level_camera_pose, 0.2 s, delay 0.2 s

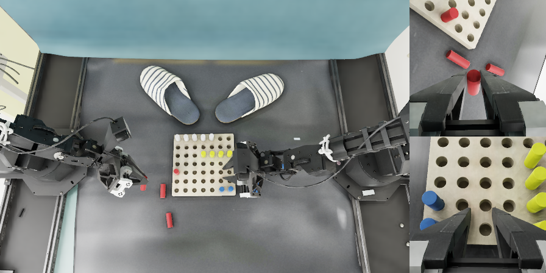R 56 754 125, -71 70 -1, -2 0 100, 21. L -174 677 97, 66 72 -21, 41 -58 -71, 12. Camera 783, -1 95 30, 100 1 0
R514689281429570499498500600021 L456669274566572479541442429012

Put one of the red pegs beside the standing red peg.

R515690282430572499499500600022 L476668282581559497511480403000
